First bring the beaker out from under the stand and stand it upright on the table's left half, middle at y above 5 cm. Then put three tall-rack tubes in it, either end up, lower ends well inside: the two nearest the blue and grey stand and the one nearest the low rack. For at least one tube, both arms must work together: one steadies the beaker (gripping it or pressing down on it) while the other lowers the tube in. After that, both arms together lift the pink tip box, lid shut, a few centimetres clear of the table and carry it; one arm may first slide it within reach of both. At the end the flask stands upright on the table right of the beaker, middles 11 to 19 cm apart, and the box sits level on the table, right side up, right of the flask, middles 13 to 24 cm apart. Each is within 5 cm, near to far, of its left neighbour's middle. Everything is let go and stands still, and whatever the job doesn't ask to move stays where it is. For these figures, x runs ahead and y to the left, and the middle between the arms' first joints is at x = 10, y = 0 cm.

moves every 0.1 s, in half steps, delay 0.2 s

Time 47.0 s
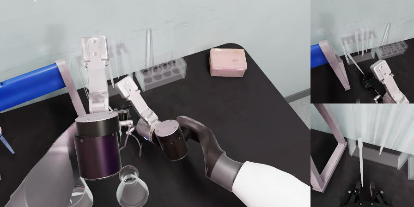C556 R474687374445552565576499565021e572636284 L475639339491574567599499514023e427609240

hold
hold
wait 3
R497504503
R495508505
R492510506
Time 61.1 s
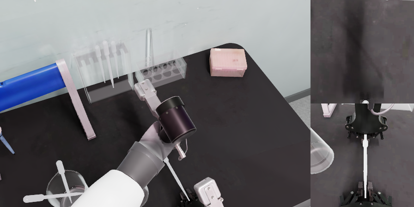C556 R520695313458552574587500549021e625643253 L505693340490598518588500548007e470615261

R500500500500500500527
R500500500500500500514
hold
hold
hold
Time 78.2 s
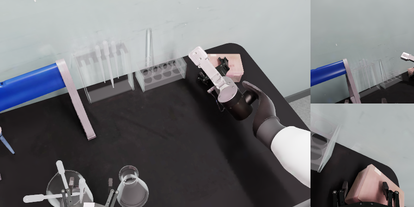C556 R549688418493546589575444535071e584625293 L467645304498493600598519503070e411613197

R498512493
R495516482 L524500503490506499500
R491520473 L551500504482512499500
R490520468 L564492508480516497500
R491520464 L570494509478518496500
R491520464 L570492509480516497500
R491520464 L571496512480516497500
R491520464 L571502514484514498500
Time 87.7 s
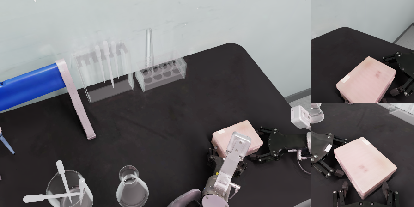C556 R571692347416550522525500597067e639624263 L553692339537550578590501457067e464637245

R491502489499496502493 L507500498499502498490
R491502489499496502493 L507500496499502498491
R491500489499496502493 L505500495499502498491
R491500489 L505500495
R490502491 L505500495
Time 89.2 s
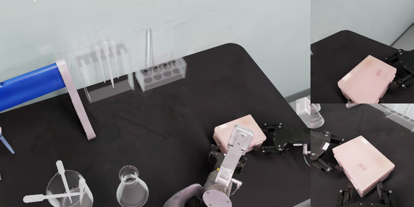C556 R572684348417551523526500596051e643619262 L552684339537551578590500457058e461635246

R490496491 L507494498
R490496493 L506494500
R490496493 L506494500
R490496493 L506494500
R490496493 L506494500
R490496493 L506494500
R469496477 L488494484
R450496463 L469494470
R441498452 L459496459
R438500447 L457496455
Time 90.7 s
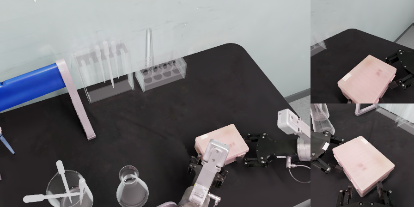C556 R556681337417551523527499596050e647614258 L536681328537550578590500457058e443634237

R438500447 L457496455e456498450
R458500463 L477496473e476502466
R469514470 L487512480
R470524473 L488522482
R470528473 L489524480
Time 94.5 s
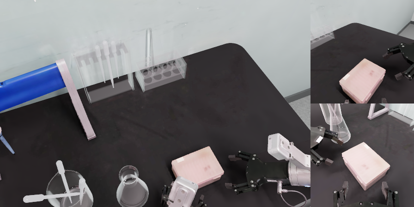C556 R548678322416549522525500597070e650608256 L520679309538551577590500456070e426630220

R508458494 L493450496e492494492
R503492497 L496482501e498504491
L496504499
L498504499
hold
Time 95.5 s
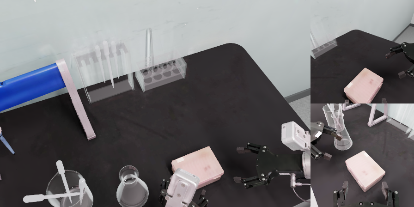C556 R550667322416550522525500597070e653593258 L519666307538550578590500456070e423627219

hold
hold
hold
hold
hold
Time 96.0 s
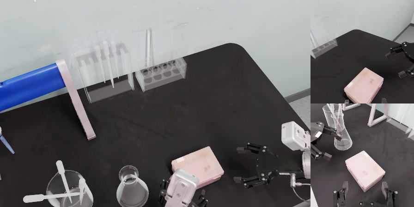C556 R550667322416550522525500597070e653593258 L519666307538550578590500456070e423627219

hold
hold
hold
hold
hold
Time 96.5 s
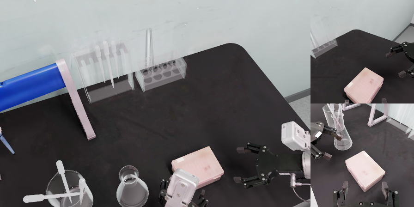C556 R550667322416550522525500597070e653593258 L519666307538550578590500456070e423627219

done
